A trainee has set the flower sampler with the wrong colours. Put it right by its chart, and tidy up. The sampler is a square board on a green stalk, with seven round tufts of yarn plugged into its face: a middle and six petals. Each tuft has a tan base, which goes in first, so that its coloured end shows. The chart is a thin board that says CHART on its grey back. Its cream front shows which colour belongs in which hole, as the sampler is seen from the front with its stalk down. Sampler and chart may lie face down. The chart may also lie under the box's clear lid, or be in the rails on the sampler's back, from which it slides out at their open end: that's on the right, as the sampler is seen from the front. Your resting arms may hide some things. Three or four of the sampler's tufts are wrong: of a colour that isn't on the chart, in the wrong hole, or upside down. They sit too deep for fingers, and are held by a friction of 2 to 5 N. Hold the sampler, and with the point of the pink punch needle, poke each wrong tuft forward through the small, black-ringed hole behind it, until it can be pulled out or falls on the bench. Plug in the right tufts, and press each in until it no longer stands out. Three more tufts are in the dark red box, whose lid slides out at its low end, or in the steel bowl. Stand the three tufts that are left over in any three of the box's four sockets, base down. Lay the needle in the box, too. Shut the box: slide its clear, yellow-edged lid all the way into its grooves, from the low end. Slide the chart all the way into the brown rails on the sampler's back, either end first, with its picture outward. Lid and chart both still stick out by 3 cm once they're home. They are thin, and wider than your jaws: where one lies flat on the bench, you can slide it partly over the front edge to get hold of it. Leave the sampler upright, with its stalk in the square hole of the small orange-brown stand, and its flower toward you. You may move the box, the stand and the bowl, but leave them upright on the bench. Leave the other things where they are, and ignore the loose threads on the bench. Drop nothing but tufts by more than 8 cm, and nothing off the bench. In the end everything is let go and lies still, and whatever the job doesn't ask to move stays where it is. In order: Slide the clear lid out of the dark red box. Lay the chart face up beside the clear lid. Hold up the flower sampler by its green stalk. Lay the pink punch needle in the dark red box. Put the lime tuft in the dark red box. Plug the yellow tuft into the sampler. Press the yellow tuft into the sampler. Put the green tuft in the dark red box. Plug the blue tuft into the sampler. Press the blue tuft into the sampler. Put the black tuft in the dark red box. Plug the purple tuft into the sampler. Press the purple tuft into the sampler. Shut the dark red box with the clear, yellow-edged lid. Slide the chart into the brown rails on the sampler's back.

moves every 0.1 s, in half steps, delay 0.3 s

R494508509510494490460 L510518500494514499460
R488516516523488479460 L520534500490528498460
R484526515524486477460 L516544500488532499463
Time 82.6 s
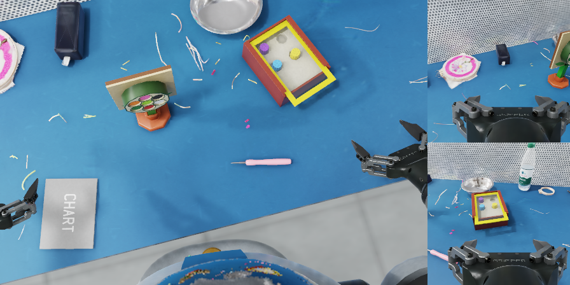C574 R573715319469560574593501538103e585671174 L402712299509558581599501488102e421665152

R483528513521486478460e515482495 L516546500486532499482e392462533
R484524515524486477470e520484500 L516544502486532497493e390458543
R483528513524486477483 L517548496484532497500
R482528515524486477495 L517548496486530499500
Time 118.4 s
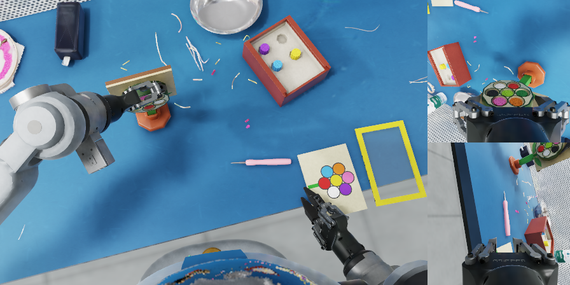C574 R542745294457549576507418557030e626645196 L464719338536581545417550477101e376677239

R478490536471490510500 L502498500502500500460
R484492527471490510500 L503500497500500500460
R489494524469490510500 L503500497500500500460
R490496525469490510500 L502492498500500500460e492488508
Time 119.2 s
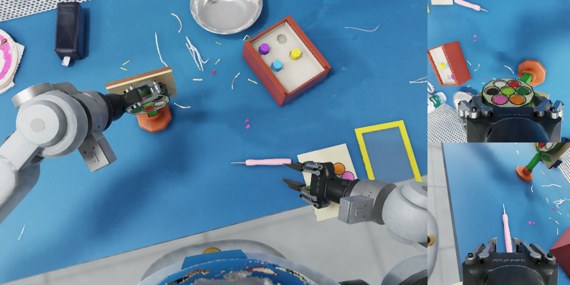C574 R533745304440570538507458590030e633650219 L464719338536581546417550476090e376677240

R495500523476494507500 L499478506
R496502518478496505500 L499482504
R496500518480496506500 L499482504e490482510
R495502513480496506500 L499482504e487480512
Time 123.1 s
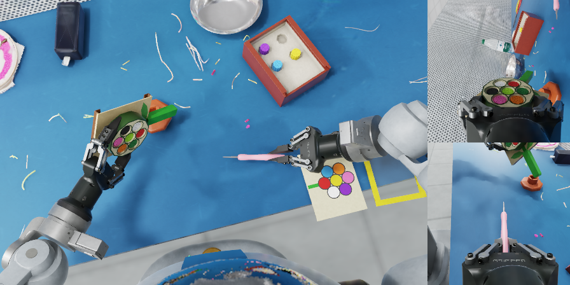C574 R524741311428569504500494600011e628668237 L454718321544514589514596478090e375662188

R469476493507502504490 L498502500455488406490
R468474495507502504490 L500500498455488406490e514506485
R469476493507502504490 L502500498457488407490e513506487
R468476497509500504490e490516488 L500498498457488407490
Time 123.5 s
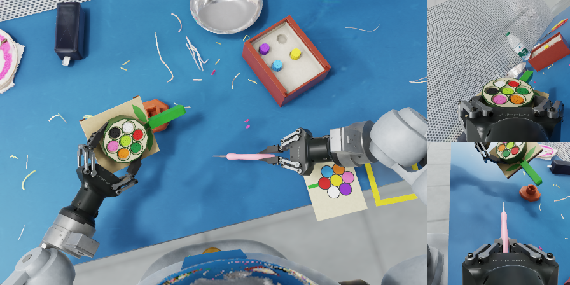C574 R518737310427568509501488599011e628668235 L453720320542512590570559460090e380666184

R466476495507500504490e488516487 L500502498457488407490
R466474495507502504490 L502500498457490407490
R468474495507502504490 L502500498457490407490
R467478491507502504490 L500500500457488407490e529518478
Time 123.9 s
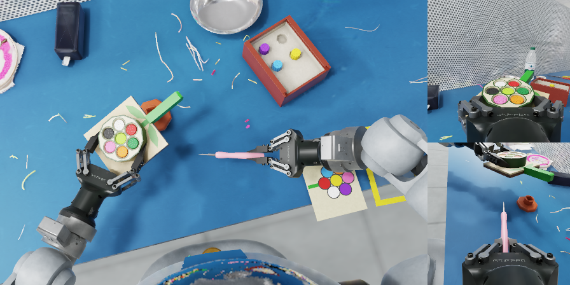C574 R512732310425565514502482598011e626670233 L453720320541512590590483461090e381666182

R467478493507502504490 L500500500457488407490e542524468
R465476490507500504490 L498500498458488405490
R466476495507500504490 L498500500457488407490
R460478497505500503490 L492506492476490450490
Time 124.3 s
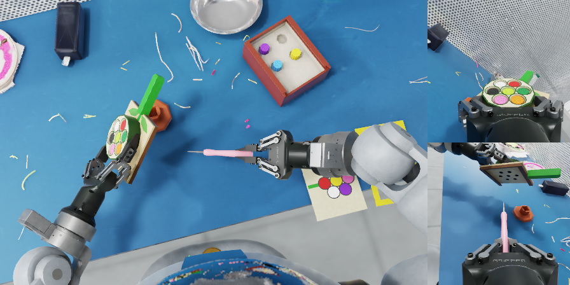C574 R506728310425563519505476597011e625672231 L454720320542512590555418485090e384668180

R453480500506502501490 L485510484496492491490e517496477
R443482500 L485510482
R439486499 L487510485500496502490
R447488500 L488508487
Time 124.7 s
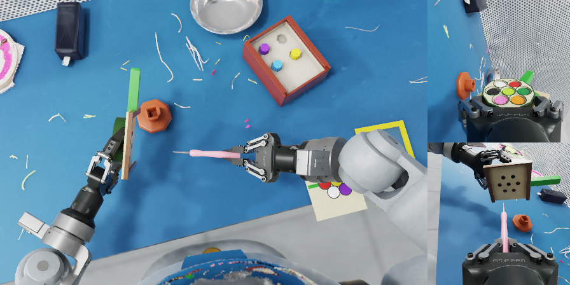C574 R499724309424561523506472596011e622676232 L453721319541512590509401509090e389670176

R469492499 L493504492500496500490
R476494499 L493502494
R473496500 L495502493
R471494500e472526506 L495502493502498500490
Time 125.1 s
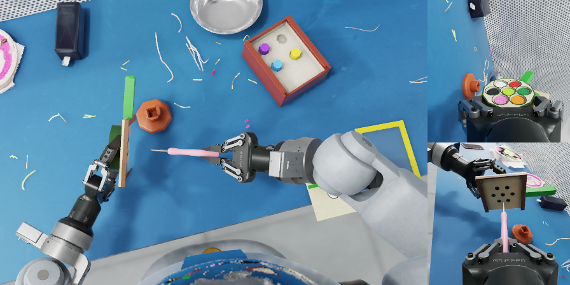C574 R489722309424560524507471595011e615684235 L451723316539513591510401510090e390669173

R480496500e477522501 L495502495
R484496500 L495504495
R487498501 L497502497
R487498501 L497502497500498500490
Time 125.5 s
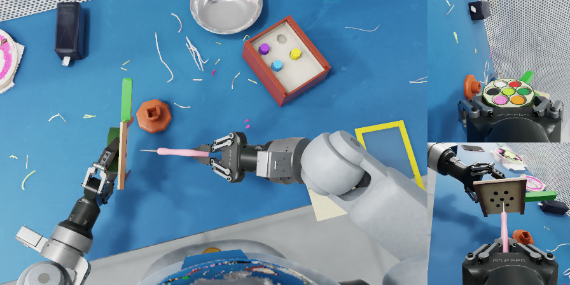C574 R484721309424560524506470595011e612688237 L450723315538513592510401509090e390668173

R488500499 L495502497
R488500499 L497502495
R490500500 L497500497
R496500501e487510495
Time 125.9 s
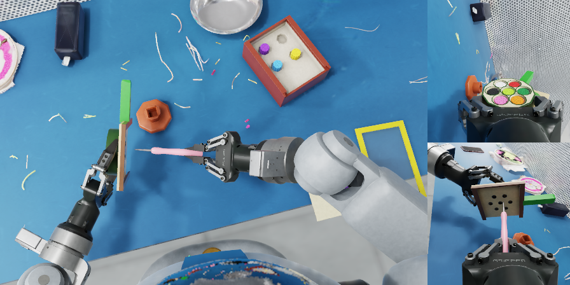C574 R481721309424560524506470595011e609691238 L449724314537513592510401510090e391668172

Re490508492
hold
hold
hold
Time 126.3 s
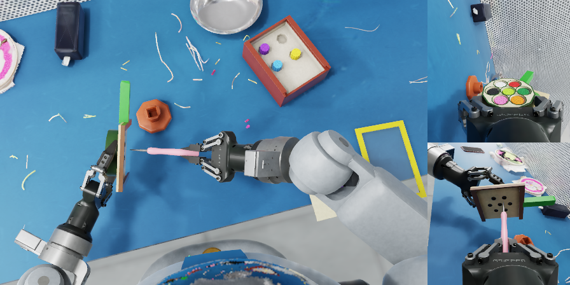C574 R479721309424560524506470595011e607692238 L449724314537513592510401510090e391668172

R494498501
R487496501
R489496502
R496498501
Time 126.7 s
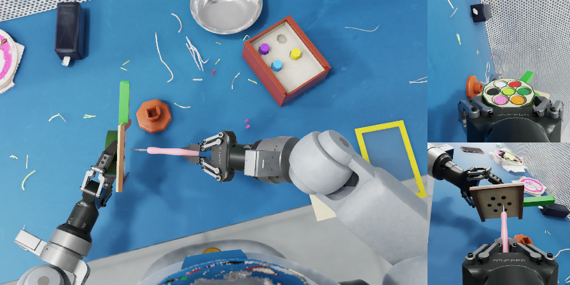C574 R479721309424560524506471595011e606693238 L449724314537513592510401510090e391667172

R492500500
R481498502
R479496502e470522506
R482496500e469522499
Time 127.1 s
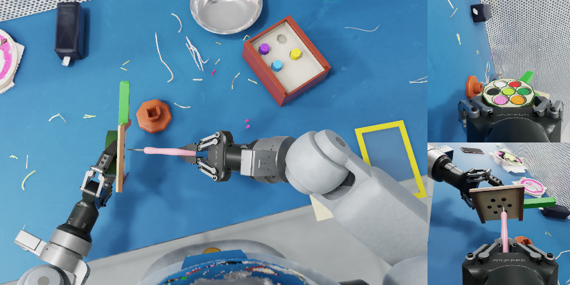C574 R478721309424560524506471595011e605694239 L449724314537513592510401510090e391667172

R485496501
R492500498
R490498500
R487498501e474516496
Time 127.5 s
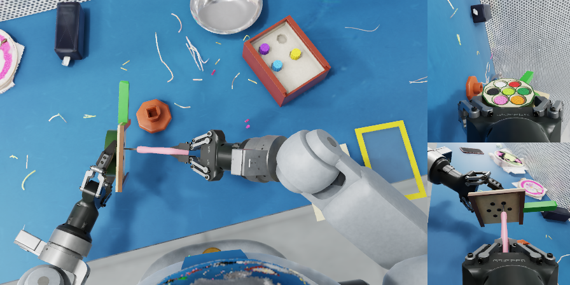C574 R474720310424560524506470595011e601697239 L448724314537513592510401510090e391667172

R486496499e469520493
R488496499
R494498499
hold
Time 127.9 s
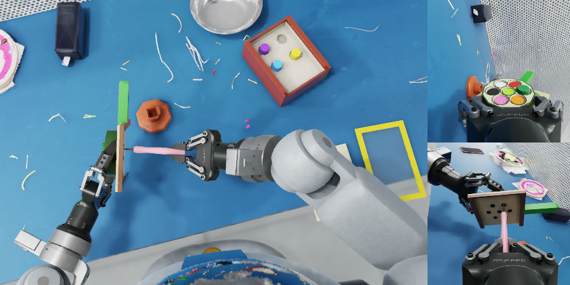C574 R472720310424560524506470595011e598699239 L448724314537513592510401510090e391667172

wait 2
R521502498
R541504499
R541516499
R528524496e505494468
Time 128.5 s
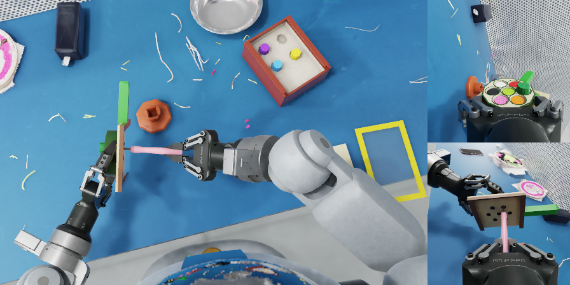C574 R472720309423560524506471595011e596699238 L448724314537513592510401510090e391667172

R509534496e488506471
R497538497
R495526497
R497512497
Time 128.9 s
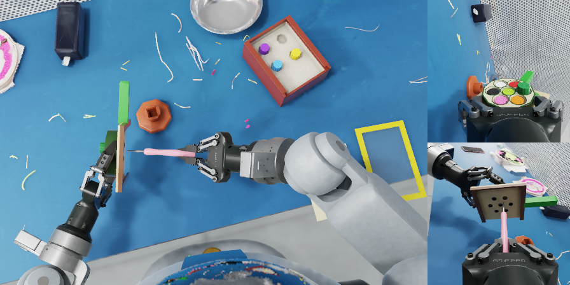C574 R478723309423560524506470595011e600697233 L448724314537513592510401510090e391667172

Re490506498
R491500502
R484498500
R482498500
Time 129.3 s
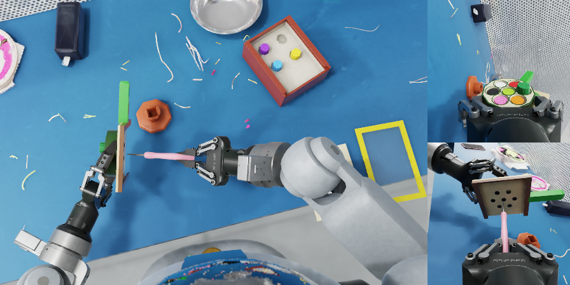C574 R477727309424560523506471595011e598698231 L449724314537513592510401510090e391667172

R483496502e471516500
R487498503e470516495
R491498502
R494500501
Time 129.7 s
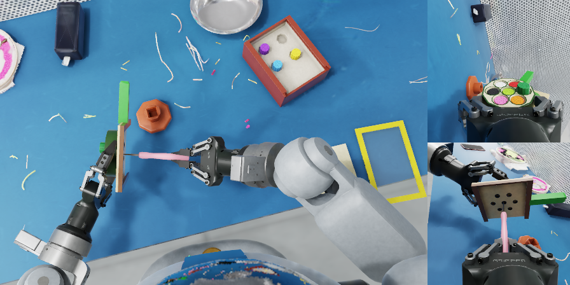C574 R474727308424560523506471595011e595700231 L448724314537513592510401510090e391667172

R492500500
R488498499e471514494
R489498502e467514491
R494498501
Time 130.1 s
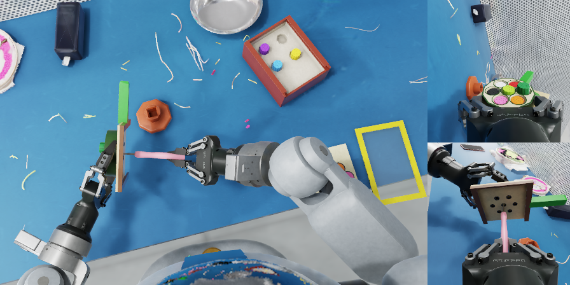C574 R472727309424560524506471595011e591702230 L448724314537513592510401510090e391667172

hold
hold
hold
R523502499
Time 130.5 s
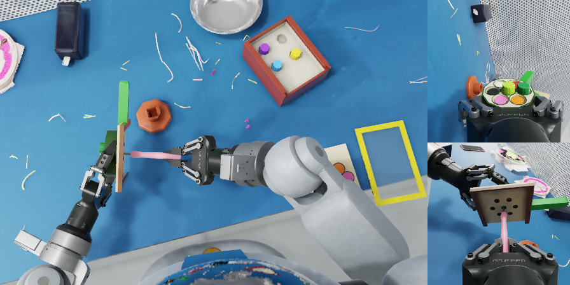C574 R470726309424560524506471595011e588703229 L448724314537513592510401510090e391667172

R543504499
R543516499
R529522496
R509534496e489500477
R495538497e478506481
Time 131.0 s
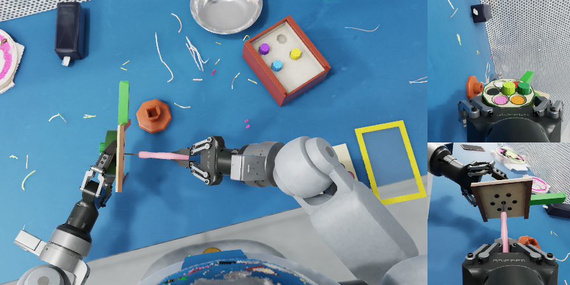C574 R475727309423560524506470595011e591701226 L448724314537513592510401510090e391667172

R491526496
R497512497
hold
R490500500
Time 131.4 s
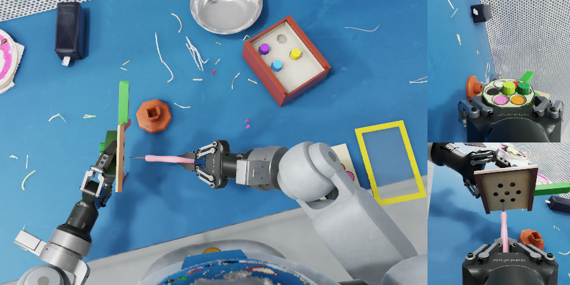C574 R476733308424560524506470595011e590701222 L448724314537513592510401510090e391667172

R481498502
R487496503
R489498504
R487498501
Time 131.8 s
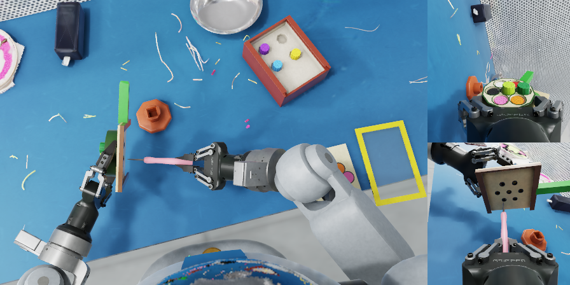C574 R475734308424560523506471595011e589701222 L448724314537513592510401510090e391667172

R485498501e476510499
R491498502e479508495
R489496502
R490498500
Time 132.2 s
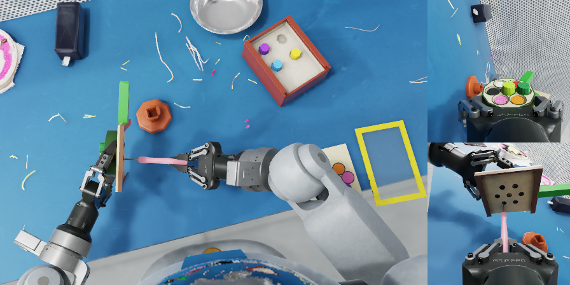C574 R473734308424560524506471595011e587702223 L448724314537513592510401510090e391667172

R486498499
R487496501
R492496500
R496498501
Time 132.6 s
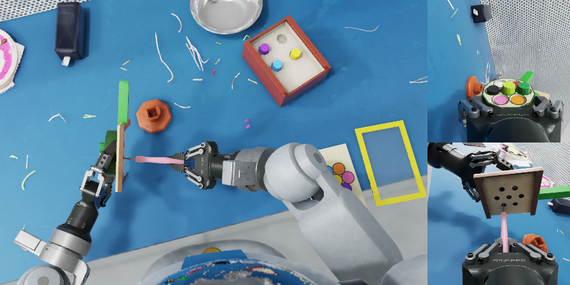C574 R471734308424560524506471595011e584703222 L448724314537513592510401510090e391667172

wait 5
R523500499
R546502498
R570508499
R572506498
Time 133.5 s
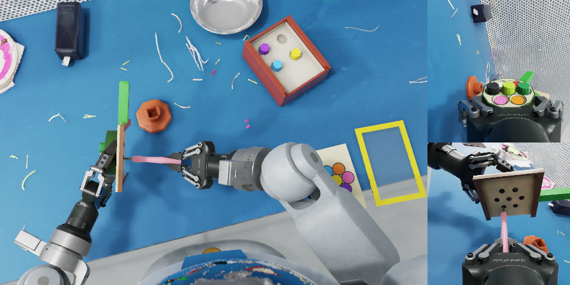C574 R470733308423560523506471595011e584703222 L448724314537513592510401510090e391667172

R560506499
R548506498
R542504497
R538504496
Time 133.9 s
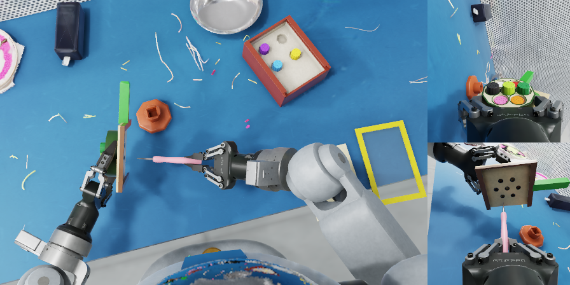C574 R482734308423560524506470595011e591699219 L449724314537513592510401510090e391667172

R531502497
R525502497
R521502498
R517502498
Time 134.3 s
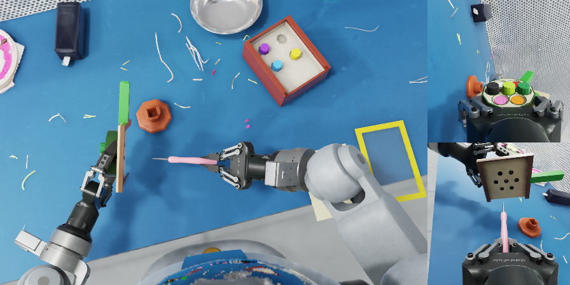C574 R489734308423560524506470595011e596696216 L449724314537513592510401510090e391667172

R517502498
R517502498
R517502498
R513502497
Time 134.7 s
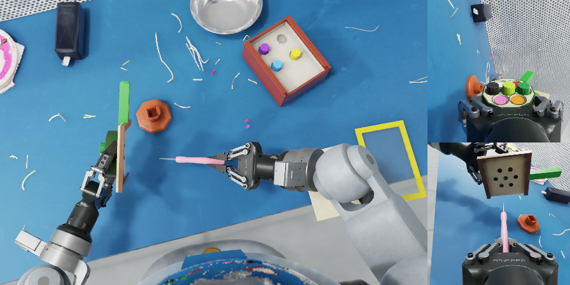C574 R492734308423560524507470595011e598694215 L449724314537513592510401510090e391667172

R509502496
R505500497
hold
hold
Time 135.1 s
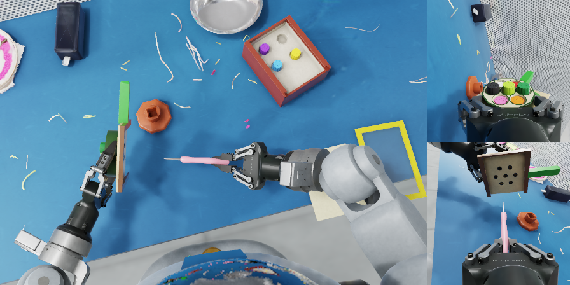C574 R495735308423560524507470595011e599693214 L449724314537513592510401510090e391667172

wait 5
Re525488516
Re546476531
Re554472541
Re554468545
Re559462550
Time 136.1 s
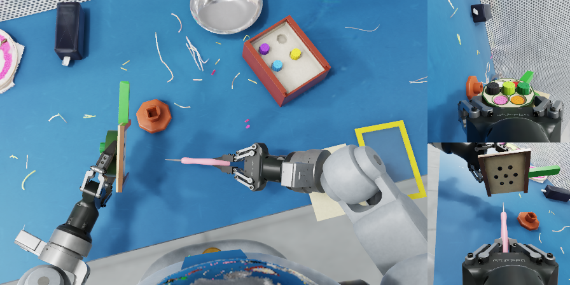C574 R495735307423560524507471595011e602691215 L449724314537513592510401510090e391667172

R502504500e562456555
R504504499e561452559
R506506499e560448562
R506506499e557446566
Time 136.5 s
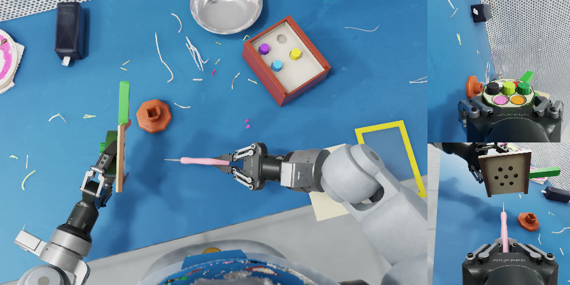C574 R495734307423560524506470595011e611686222 L449724314537513592510401510090e391667172

R508506500e553444567
R508506500e548442568
R508506502e546440572
R510506502e541438573
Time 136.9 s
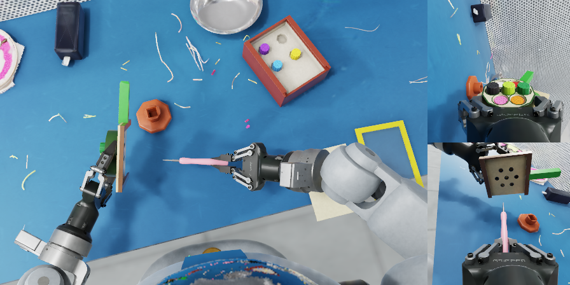C574 R494734307423559523506470595011e619680230 L449724314537513592510401510090e391667172

R512506503e537436572
R512506503e533436573
R512506503e529434574
R514506503e522434575
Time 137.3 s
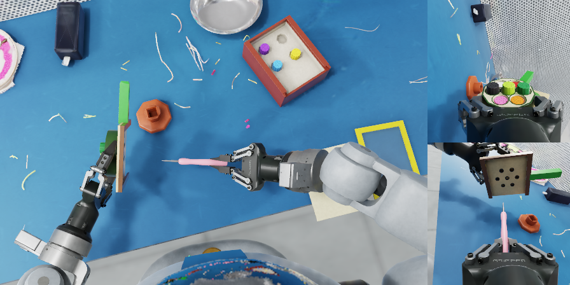C574 R494734307423559523505470595011e626671242 L449724314537513592510401510090e391667172

R513506505e519432574
R513506505e514432575
R515506505e509428578
R515506505e506422583
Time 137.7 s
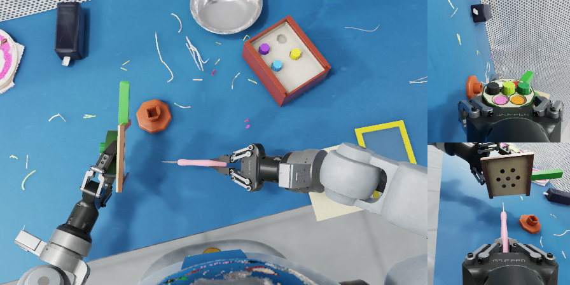C574 R493734306423559522505470595011e630663253 L449724314537513592510401510090e391667172

R515506505e502418593
R519506508e496408600
R522508511499506496490e493400607
R528510512499506496490e487390614
